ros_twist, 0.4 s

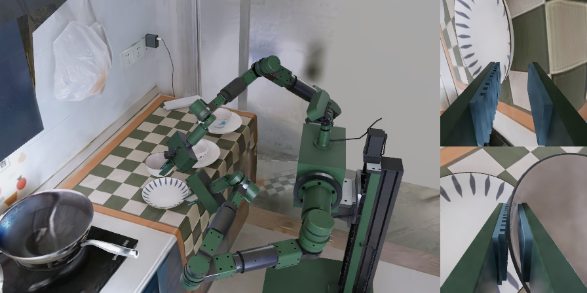R 665 103 102, 62 24 -75, 55 -81 19, 8. L 533 205 68, 65 -28 -70, -65 27 -71, 22. Base. Head -7 39. Camera 142 1452 1198, 18 -81 -56, -98 -22 0

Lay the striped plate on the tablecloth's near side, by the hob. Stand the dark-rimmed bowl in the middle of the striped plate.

right_twist: {linear: {x: -0.093, y: 0.170, z: 0.007}, angular: {x: 0.00, y: -0.03, z: 0.25}}
right_gripper: {position: 0.000}
left_twist: {linear: {x: -0.035, y: 0.190, z: 0.082}, angular: {x: 0.00, y: -0.03, z: -0.01}}
left_gripper: {position: 0.022}
cmd_vel: {linear: {x: 0.000, y: 0.000}, angular: {z: 0.006}}
head: {pan: 0.00, tilt: 0.00}
